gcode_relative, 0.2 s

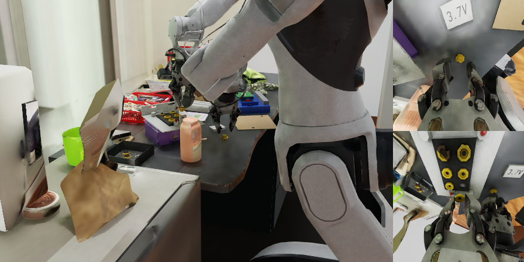R 408 -109 120, 2 16 -99, -65 -75 -13, 21. L 277 -161 39, 11 -17 -98, -85 -53 0, 33. Camera -169 1136 543, 36 -86 -35, -92 -39 -1

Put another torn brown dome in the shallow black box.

T1 G91 G1 X0.6 Y-0.9 Z-5.4 A-3.2 B0.5 C0.3 S9.9
T2 G91 G1 X0.0 Y0.0 Z0.0 A0.0 B0.0 C0.0 S33.3
